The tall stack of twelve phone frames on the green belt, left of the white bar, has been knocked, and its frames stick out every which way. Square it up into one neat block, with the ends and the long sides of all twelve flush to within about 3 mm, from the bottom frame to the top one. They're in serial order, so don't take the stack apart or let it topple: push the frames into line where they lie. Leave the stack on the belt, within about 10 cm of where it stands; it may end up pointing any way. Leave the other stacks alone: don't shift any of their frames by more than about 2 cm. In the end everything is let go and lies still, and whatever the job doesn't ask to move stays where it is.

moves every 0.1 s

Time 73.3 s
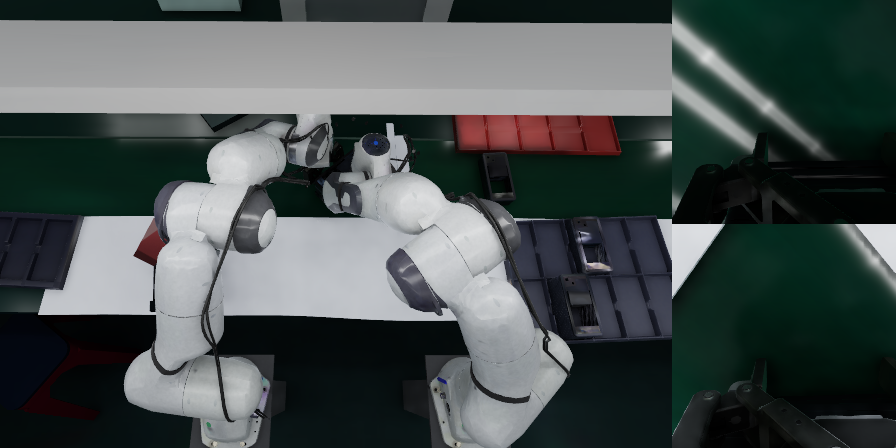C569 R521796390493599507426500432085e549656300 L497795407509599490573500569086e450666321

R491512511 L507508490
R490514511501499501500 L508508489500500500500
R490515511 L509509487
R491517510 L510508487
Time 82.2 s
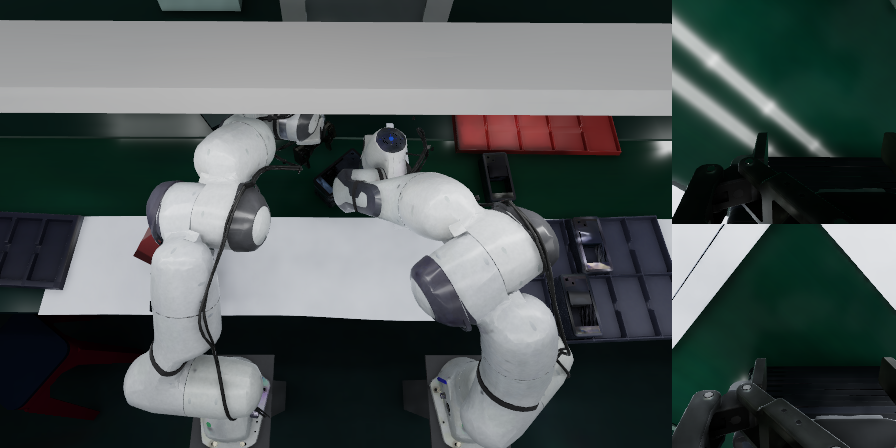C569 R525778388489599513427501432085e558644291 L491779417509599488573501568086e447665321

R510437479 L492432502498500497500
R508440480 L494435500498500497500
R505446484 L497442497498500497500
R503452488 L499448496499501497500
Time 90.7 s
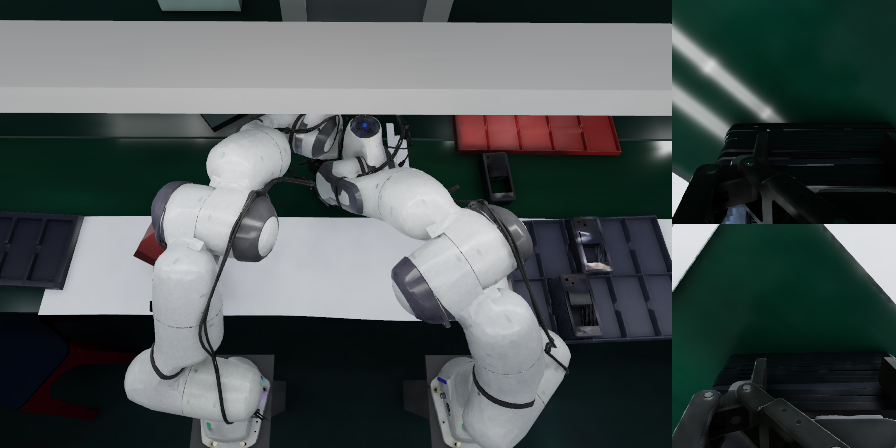C569 R517782390496600504425500433085e551650295 L501782409505600495574500567086e452660317

R499502506
R499502506
R499503505
R500503505
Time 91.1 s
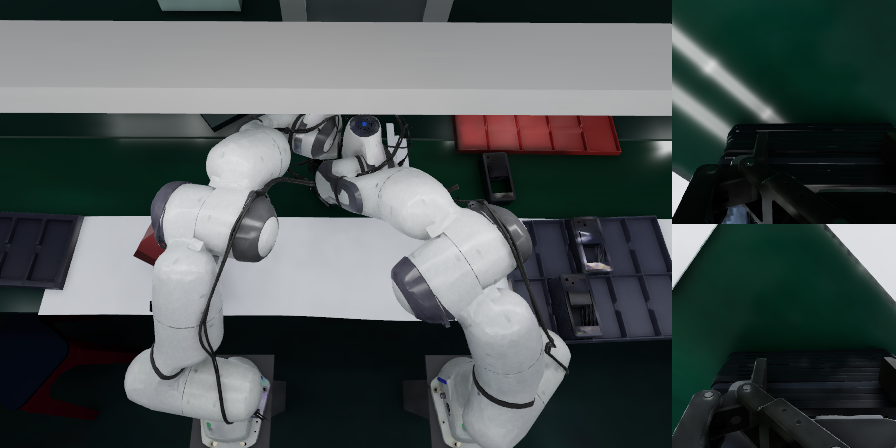C569 R517782390496600504426500433085e551651295 L500782409504600495574500568086e452660317

R500503505
R500502504
R500501503
R499501502
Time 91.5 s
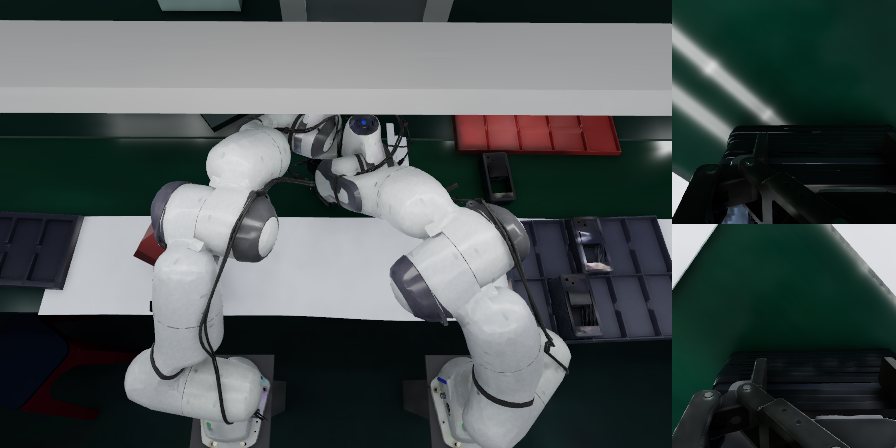C569 R517782391497600503426500433085e550651296 L500782409504600495574500568086e452660317

L502501499
L502501499
R500501502 L502501500
R500501502 L503501500
R501500502 L503501500
R501500503 L503501501
R501500503 L503501501
R500500503 L503501501
R500500503 L503501501
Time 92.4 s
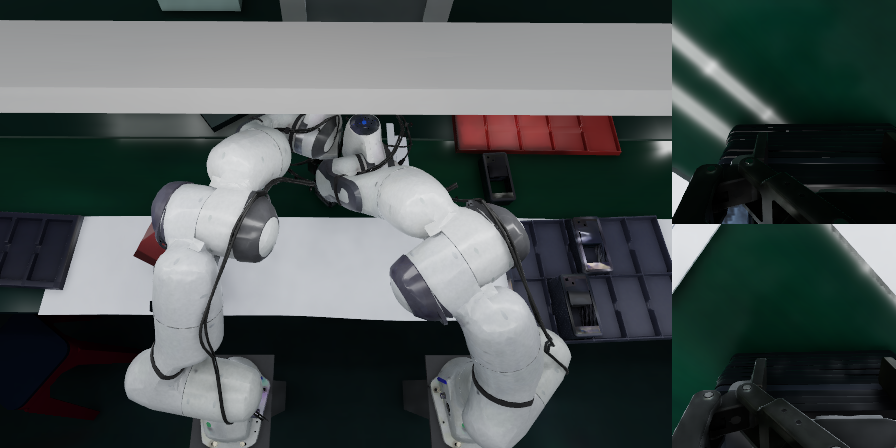C569 R517783391497600503426500433085e550652296 L500782409504600495574500567086e452660317

R499499503 L502501501
R499499503 L502501501
R498498503 L502501501
R498498502 L502501501
R498498502 L502501501
R498498503 L502501502
R498498503 L501501503
R498498503 L501501503
R498498503 L501501504
R498498503 L501501503
R498498503 L501501503
R498498503 L501502503
R498498503 L501502503
R498498503 L501502503
R498498502 L501502503
R498498502 L501502502
R498498501 L501503502
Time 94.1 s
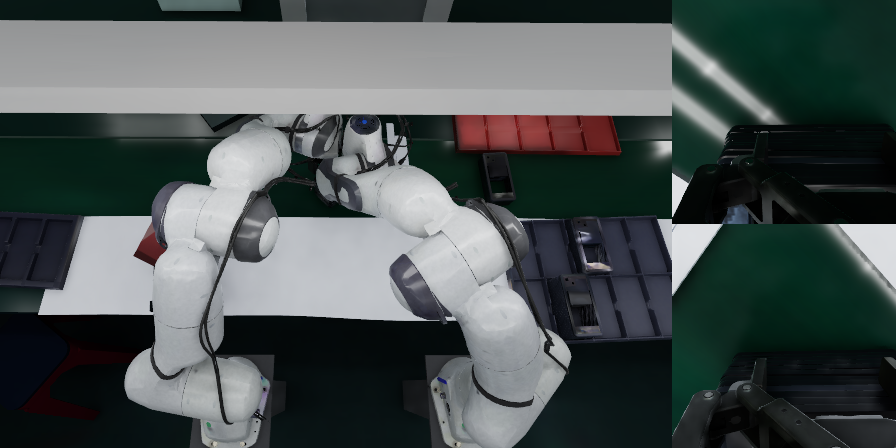C569 R517783392497600503425500433085e550652296 L501781410504600495574500567086e452660317

R498498501 L501502501
R498498501 L501502501
R498498500
R498499500
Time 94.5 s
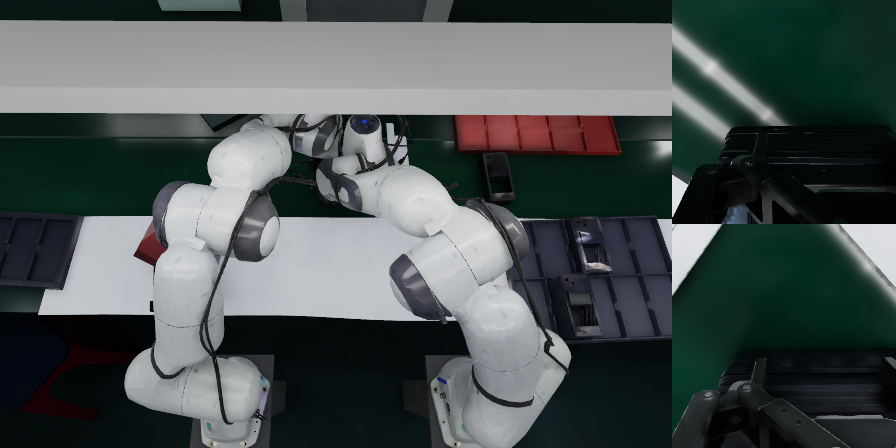C569 R517783392497600503425500433085e550652296 L501782410504600495574500568086e452660317

R498499500
hold
R499499499
R500499497
R501499496
R501499495
R503499493 L500500500
R504500490 L498500501
R505500489501500501500 L497500502
R505500488 L495500502
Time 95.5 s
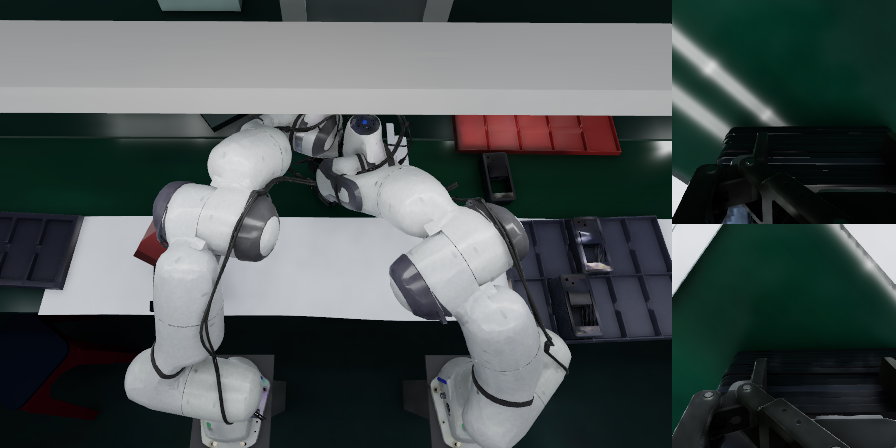C569 R517783392497600504425500433085e550652296 L501782410504600495574500568086e452661317

R505501487501500502500 L495502502499501499500
R504501486 L494503502
R504504486 L494506502
R504505486500499501500 L494508502
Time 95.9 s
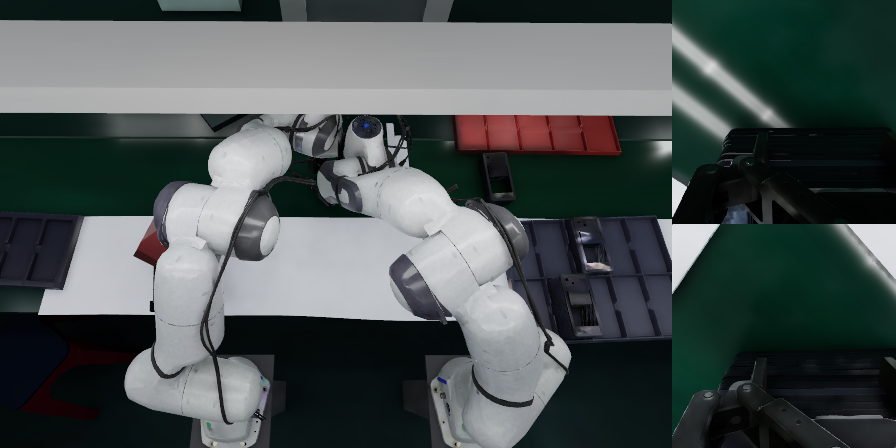C569 R517784393496600506425501434085e550652296 L501782410504600495574501567086e452661318

R504507486 L494510502499500498500
R504509486500499501500 L494510502
R505509487 L494508503
R506509488 L495506503
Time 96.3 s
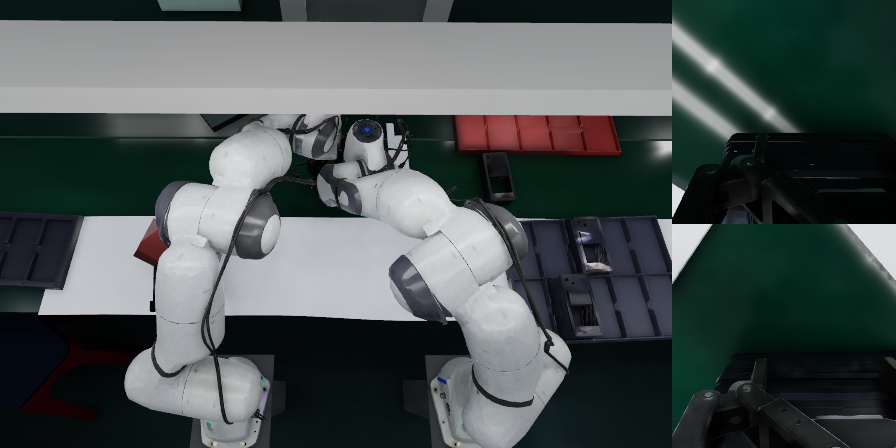C569 R517785392495600507426501433085e550652296 L500786409504600493574502567086e452663319

R506510488 L496505504
R506509490 L497503504
R505509491 L497502504
R505507491 L497501504
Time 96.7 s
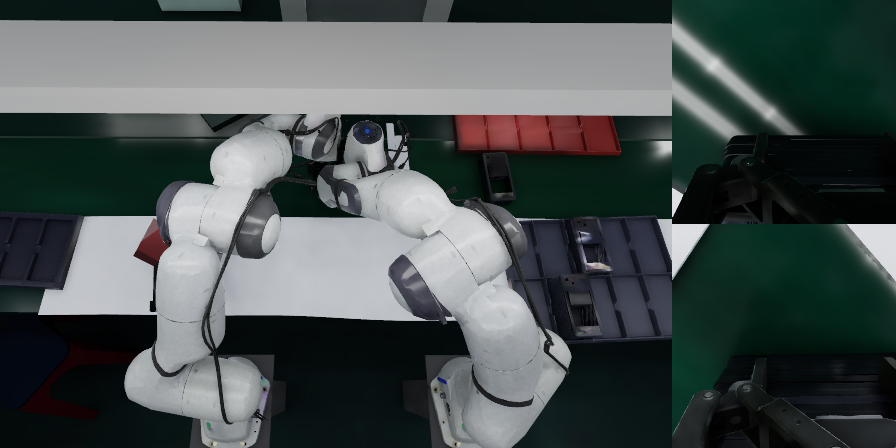C569 R517786392495600507426501433085e550652296 L500787409504600492574502567086e452663319

R505507491 L497500504
R505507491 L497499504
R505507491 L497499504
R505507491 L497498504
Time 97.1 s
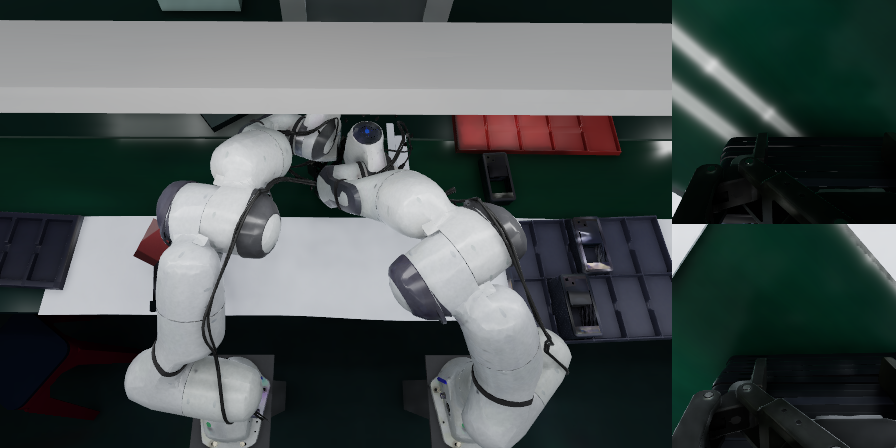C569 R517786391494600507426501433085e550652297 L500787410504600493574501567086e452664319

R505507492 L497498503
R505504493 L497499501
R504501495 L499499499
R502498497 L500499498
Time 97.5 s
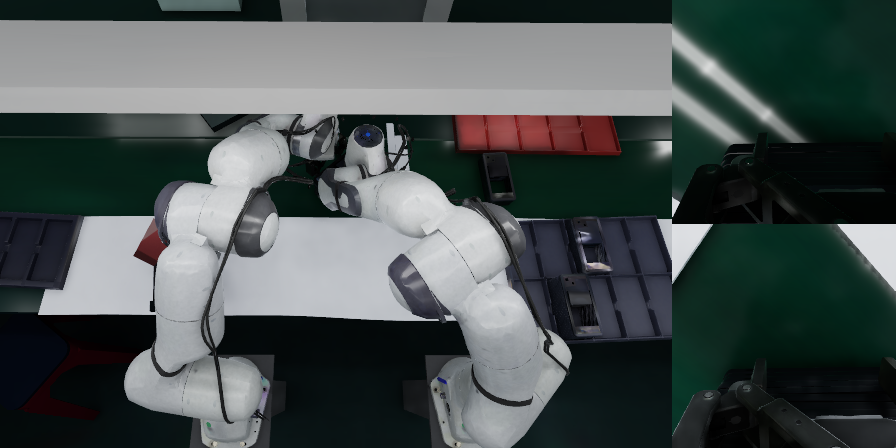C569 R518789390495600506426500433085e550653297 L499787411506600494574500567086e452664319

R501497498 L501499497
R500496499 L501499498
R500496499 L500499498
R500496499 L499498499
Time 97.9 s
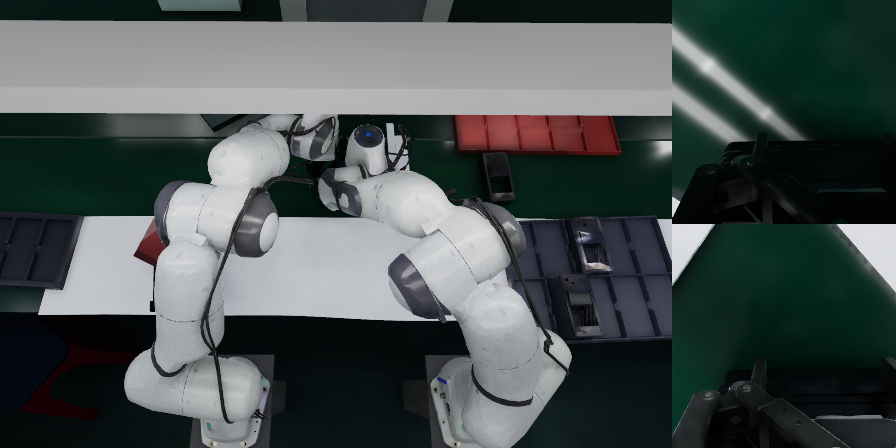C569 R518789390495600506426500433085e550653297 L500787410506600494574500567086e451664319

R500496498 L499498499
R500497498 L499498499
R500498498 L499498499
R501499498 L499498499
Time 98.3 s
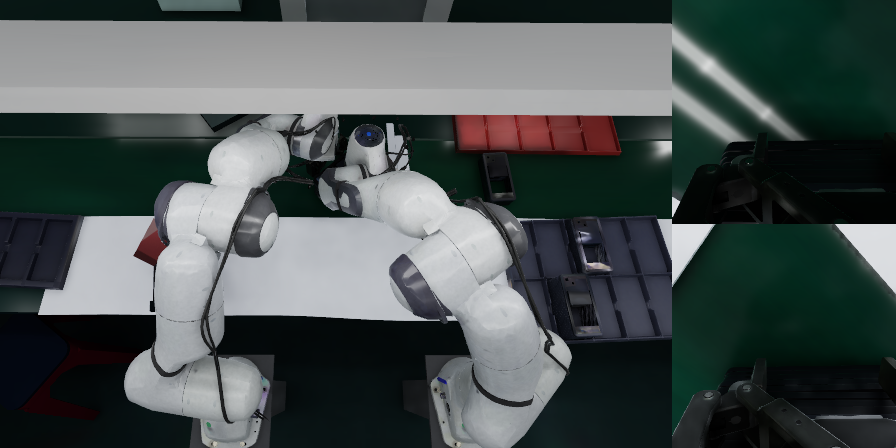C569 R518788390495600506426500433085e550652297 L500788410506600494574500567086e451664319

L499498499
L499498499
L499498499
L499498499
L499498499
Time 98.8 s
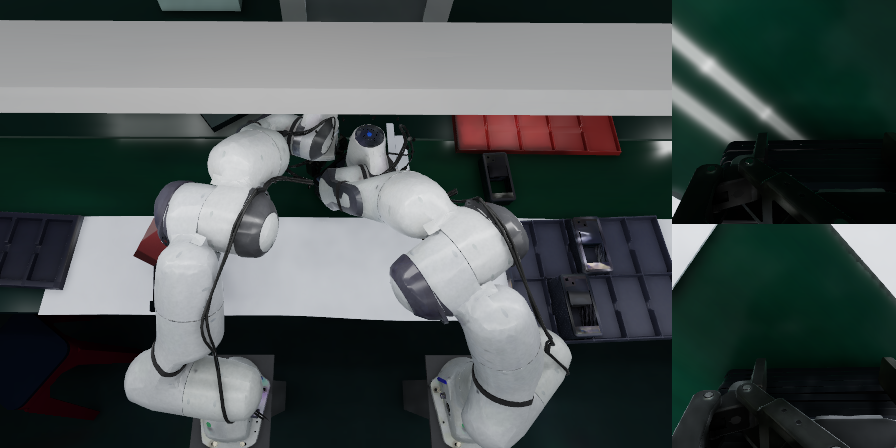C569 R518788390495600506426500433085e550652297 L500787410506600494574500567086e451663319

hold
hold
hold
hold
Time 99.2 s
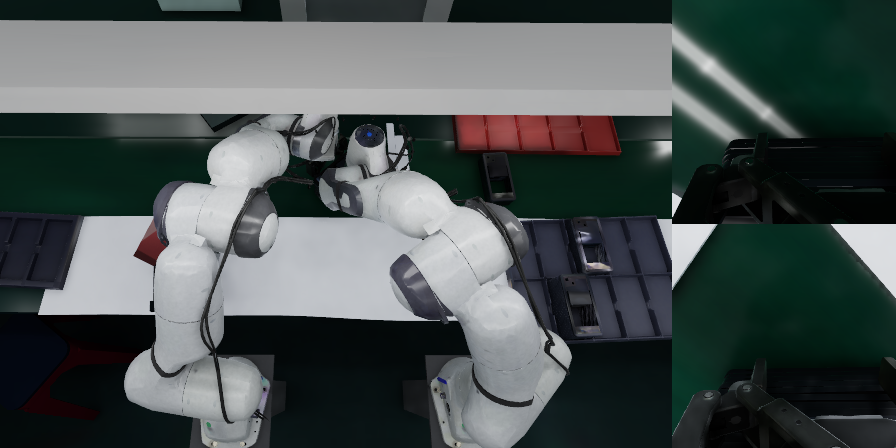C569 R518788390495600506426500433085e550652297 L499787410506600494574500567086e451663319

hold
R499500501 L500501500
R498500502 L501502499
R497500503 L501502498
R496500503 L502502498
R495500504 L502502498
R494500506 L502501498
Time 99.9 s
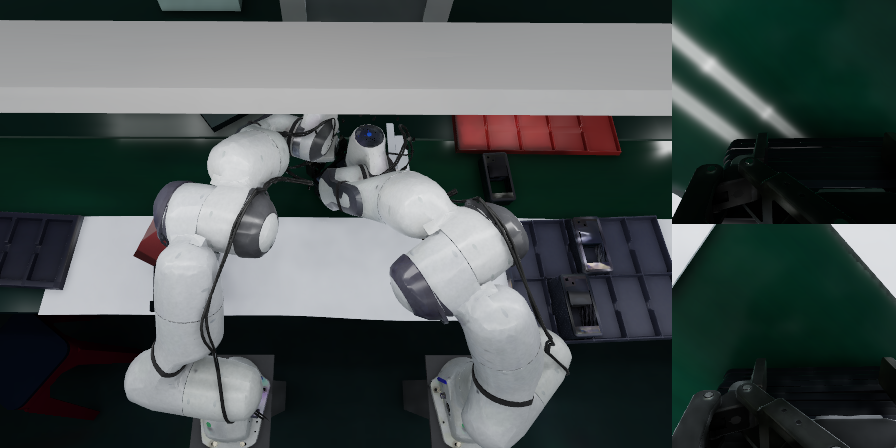C569 R518788390495600506426500433085e550652296 L499787409506600493574500567086e451663319

R494500507 L503500498
R493500508 L503500499
R494501507 L503499499
R494502507 L503499499
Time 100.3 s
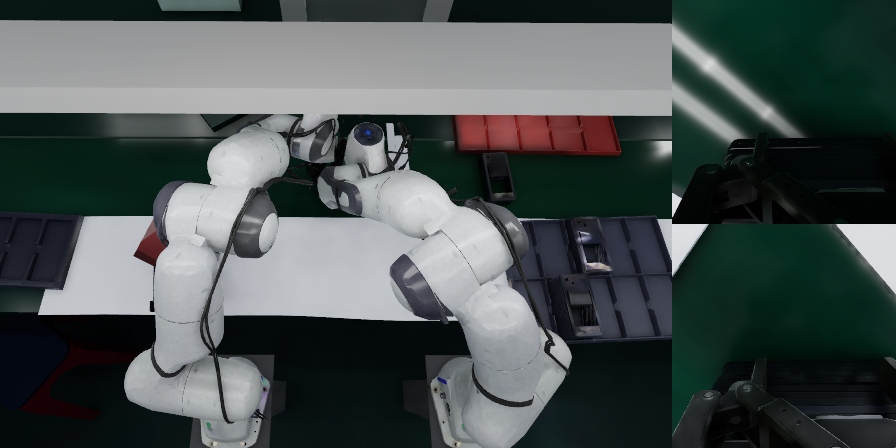C569 R517787390494600506426500433085e550652296 L499788409506600493574500567086e451663319

R495503506 L502499498
R496504505 L501500498
R496504504
R496505504 L500500498
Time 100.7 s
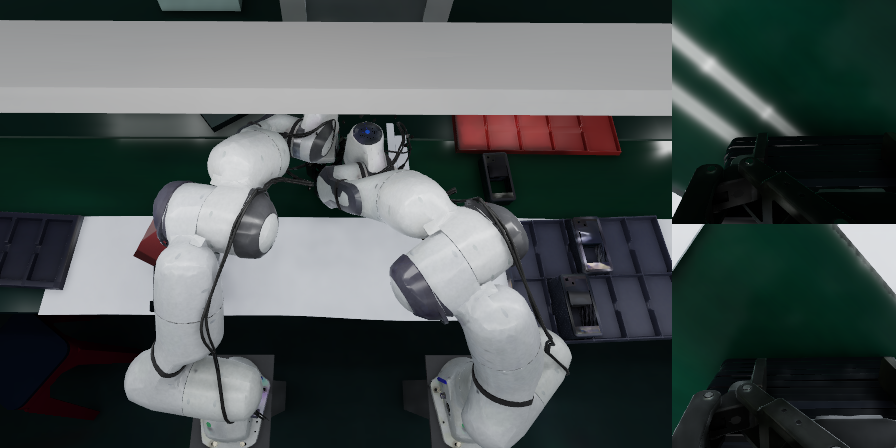C569 R516786390494600506426499432085e550652296 L500788408506600494574500567086e451662319

R496505504
R497505504
R498505504
R498505504
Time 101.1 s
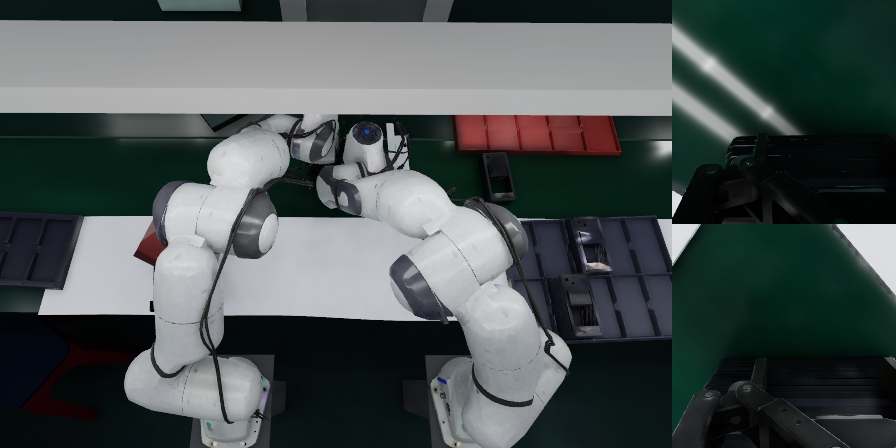C569 R516786390494600506427499432085e550652296 L500788408506600494574500567086e451662319

R498505504
R498504504
R499504504
R499504503
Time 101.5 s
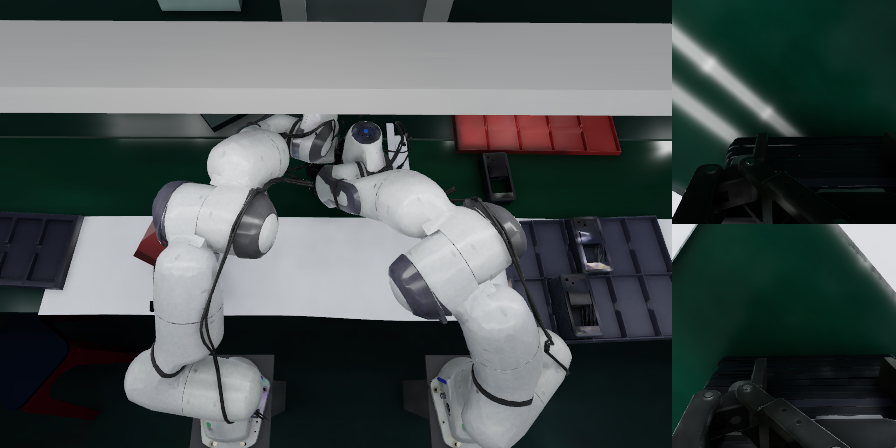C569 R515787391494600505426499432085e550653297 L499787408506600494574500568086e451662319

R500504503
R500503503
R499501503
R499498503
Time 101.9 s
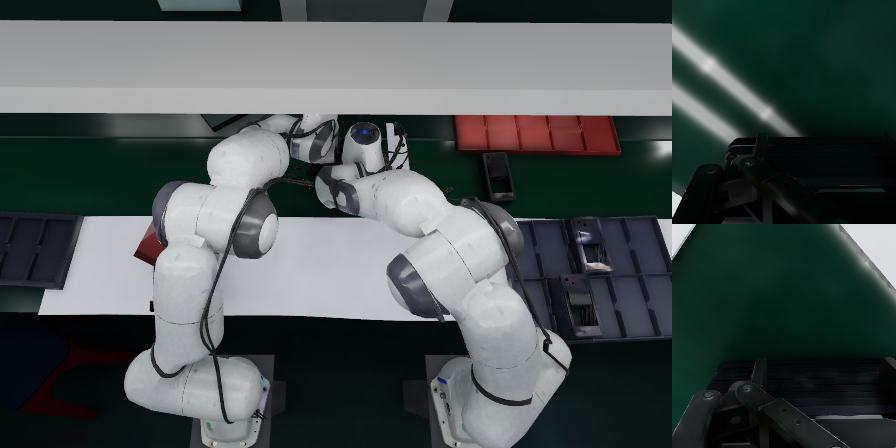C569 R516788390495600505426499433085e549653297 L499787408506600494574500568086e451662318

R499498503 L501500499
R499498503
R499497503
R499497503
R499497503
R499496503 L501500499
R499495503 L501499499
R499495503
R499495502 L501499498
R498495502 L500499498
R498495501 L500499497
R498495501 L500499496
R498495501 L500499496
R498495501 L500499496
R498495501 L500499497
R498495501 L500500497
R498495501 L500500497
R498495501 L500500497
R498495501 L500500497
R498495501 L500500497
R498495501 L500500497
R498495501 L500500497
R498494501 L500500497
R498493501 L500500497
R498493501 L500500496
R497493500 L499500496
R497493500 L499500495
R497493500 L499500495
R497493500 L500500495
R498493500 L500500496
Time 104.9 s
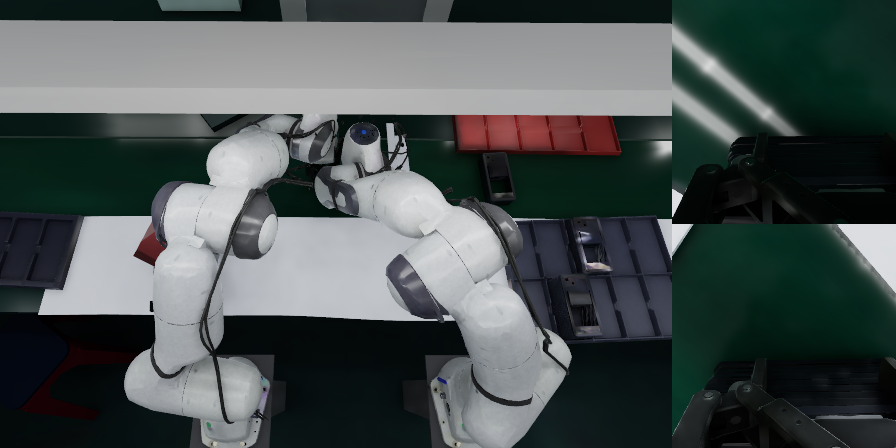C569 R515788390495600505426499433085e549653297 L499787408506600494574500568086e451662318

R498493501 L500500496
R498493501 L501500496
R498493501 L501500496
R498492501 L501500496
R498492501 L501500496
R498493501 L501500496
R498493501 L501500496
R498492501 L501500496
R499494500 L501500496
R499495499 L501501497
R500496498 L500501497
R501496497 L500501498
R502497496 L500501498
R502497495 L500501498
R503497494 L500501498
R503497494
R503497493
R504497493502501501500
R503496494
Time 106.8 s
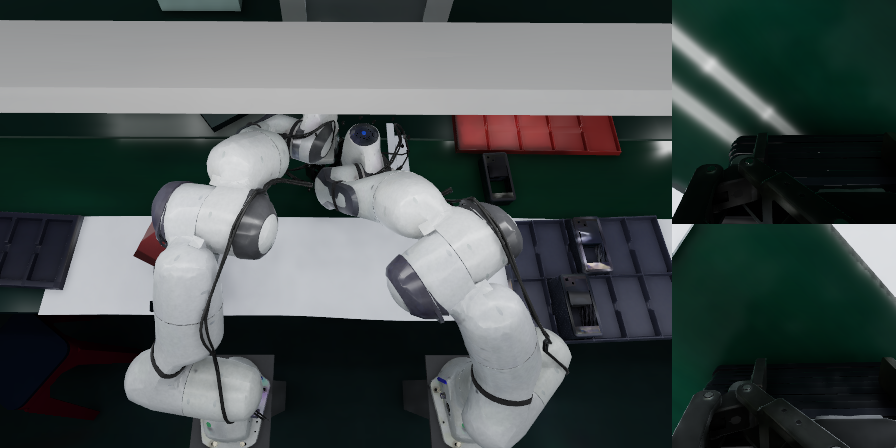C569 R516789390495600504426499433085e549653297 L499787408506600494574500567086e451661318

R503496494
R503495494
R502495494
R502495494
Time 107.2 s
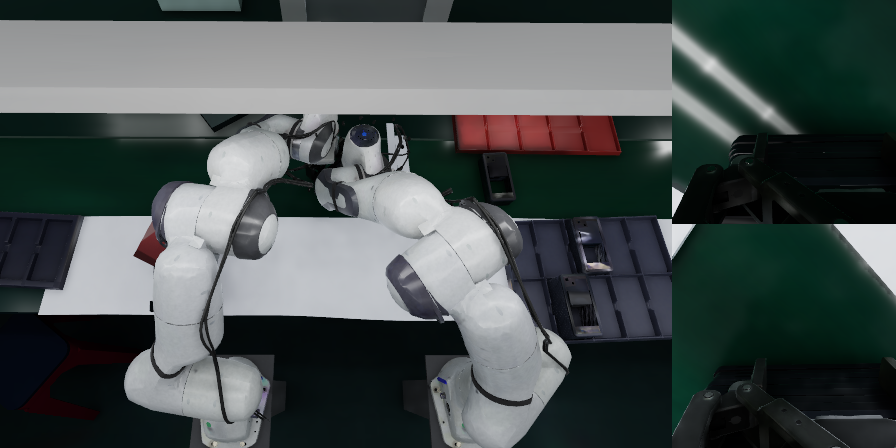C569 R516789390495600505426500433085e549653297 L499787408506600494574500567086e451661318

R502495494
R502494493
R501494494
R500494495 L498499503
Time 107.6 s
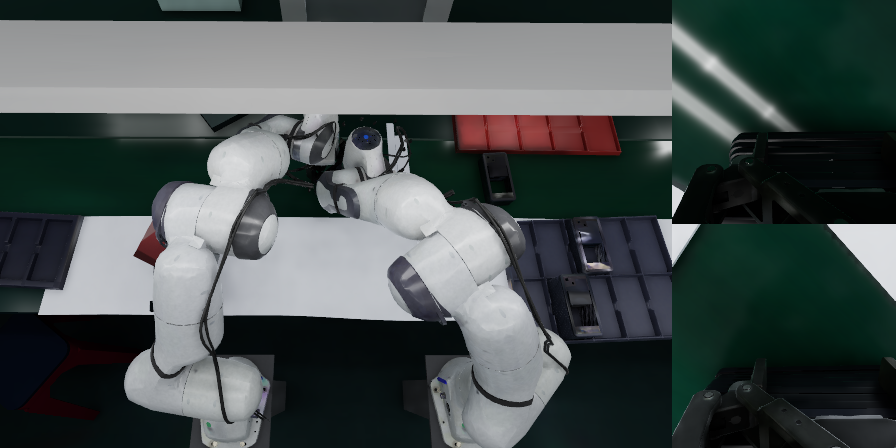C569 R516788389495600507425500433085e549652296 L499788407506600493574500567086e451661318

R500497496 L498499504
R500499498 L498498504
R500502499 L498498504
R500503500 L498499504
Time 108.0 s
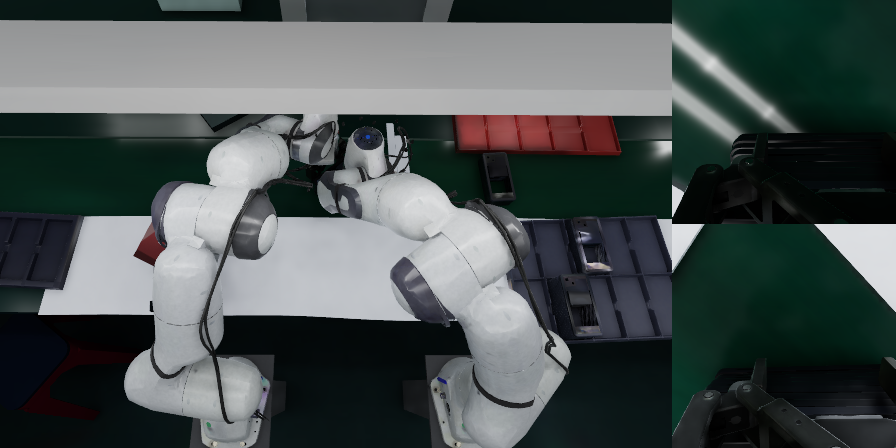C569 R517787388494600506425500434085e550651295 L499787407506600494574500567086e451661318

R499502501 L499499503
R499502501 L500500502
R500502502
R500502502 L502500501
R500502502 L502500501
R500502502
R500502502
R500502502
R500502502
R500501502
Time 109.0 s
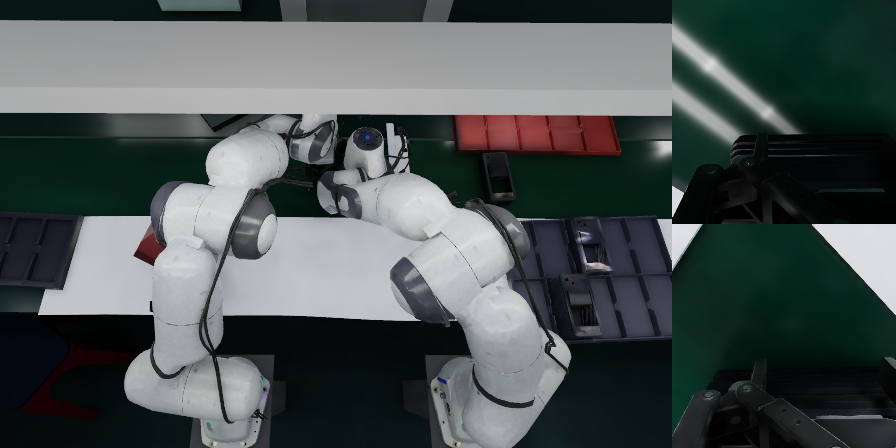C569 R516787387494600506425500434085e550651295 L499787408506600494574500567086e451661318

R500501502
R500500502
R500500502
hold
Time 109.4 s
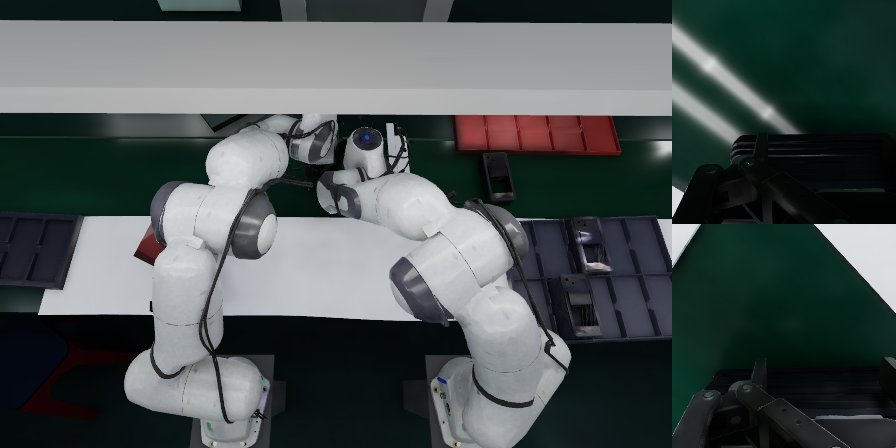C569 R516788388494600506425500433085e550651296 L499787408506600494574500567086e451661318

hold
hold
hold
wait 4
R502500501501499500500 L498502502
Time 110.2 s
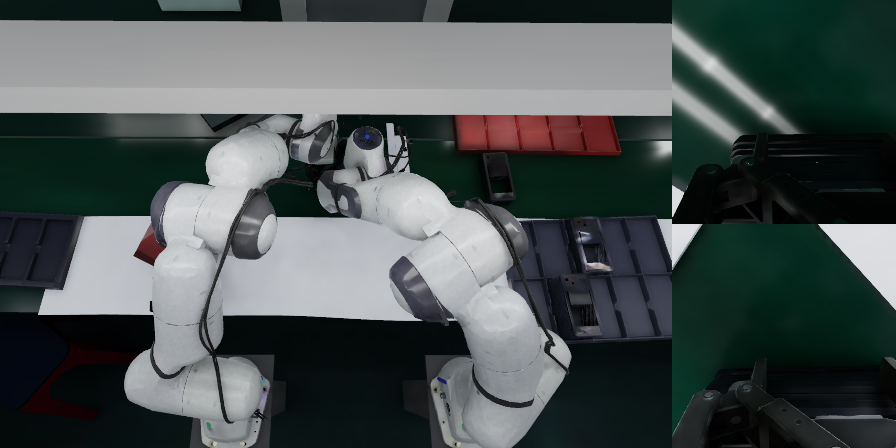C569 R516788388494600506426500433085e550652296 L499787407506600494574500567086e451661318

R504501503 L496502503498500499500
R505502504502499501500 L495503503
R506502505 L493504504498500498500
R506504505503500502500 L493507505
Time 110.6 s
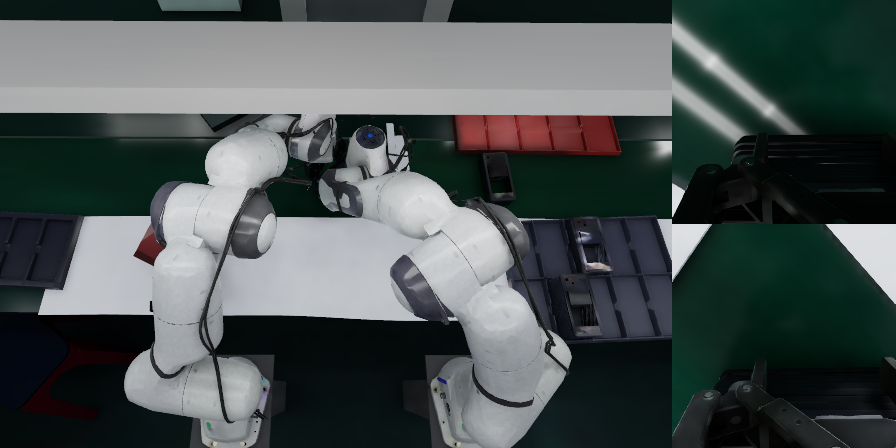C569 R518788389494600506426499432085e550652296 L498787407506599492574500567086e451662318

R505506505503500502500 L493508504498499498500
R503508504503500501500 L494510504
R503510503 L495511504
R501508502 L497508503
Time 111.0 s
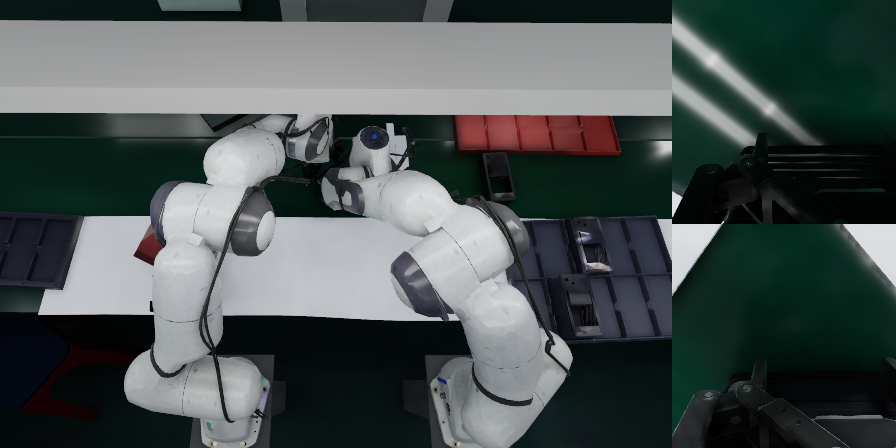C569 R519790390493599507426499432085e551653298 L496789408507599491574501568086e450663320

R500508502 L497508503499500498500
R500508502 L497508503
R500507503 L497508503
R500507503 L498508503
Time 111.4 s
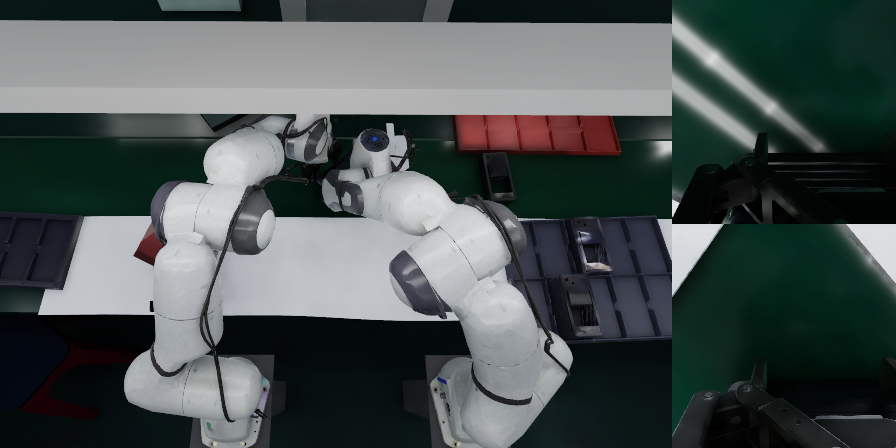C569 R520792390493599507426500432085e550654298 L496791408508599490574501567086e450664320

R499506504 L499507503
R497504504 L500506503
R496503505 L501504502
R495502505 L502503501501499499500
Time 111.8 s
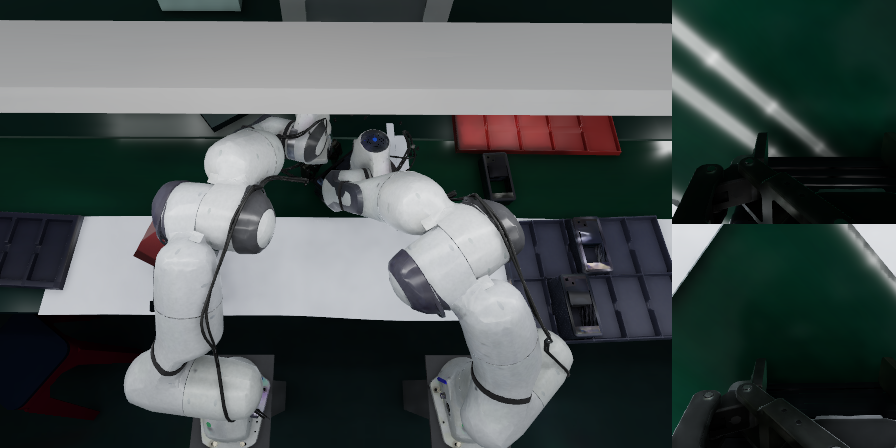C569 R520793391493599507426500432085e550654299 L496792408508599489574501567086e450665321

R496501504 L502502502
R497501504 L501502502
R498501503 L500502502
R498501502 L500502502
R498501502 L500502502
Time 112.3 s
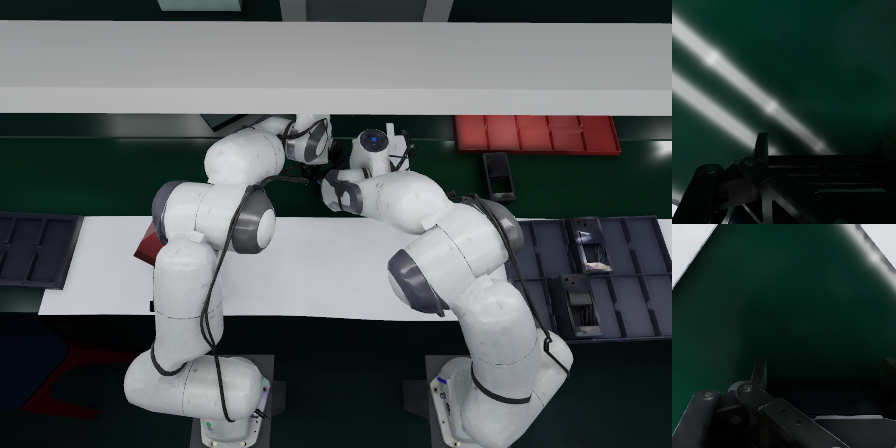C569 R519793391493599508426500432085e550655299 L496792408508599489574501567086e450665321

R498501502 L500502502
L499502501
L499502500
hold
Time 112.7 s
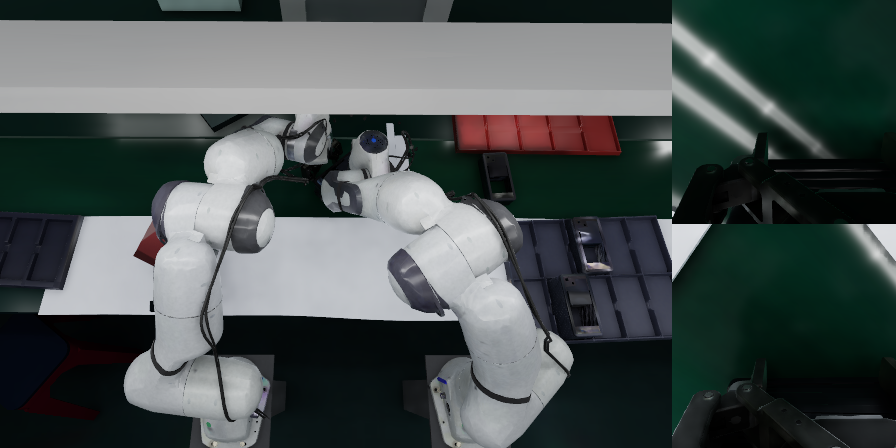C569 R519793392492599509426500432085e550655300 L496793409509599490574500568086e449666321

hold
hold
hold
hold
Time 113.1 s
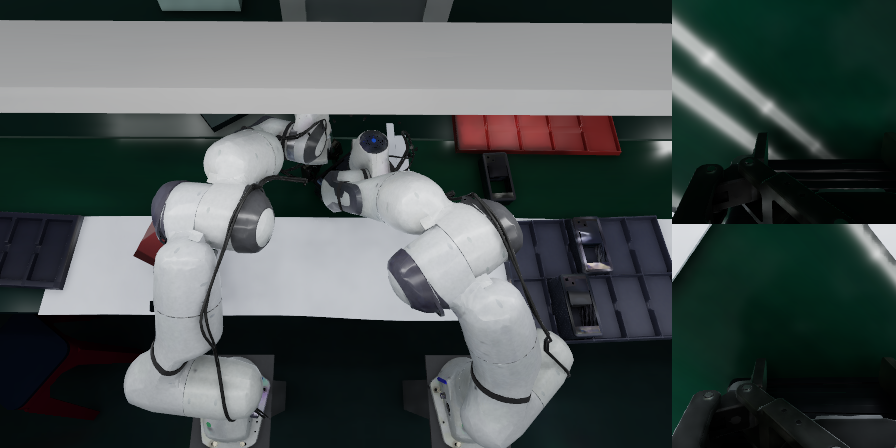C569 R519793392492599509426500432085e550655300 L496793408509599490573500568086e449666321

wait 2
R499500502 L501498499
R497499504 L504498498
R496499506 L506497497
R495500508 L506497495
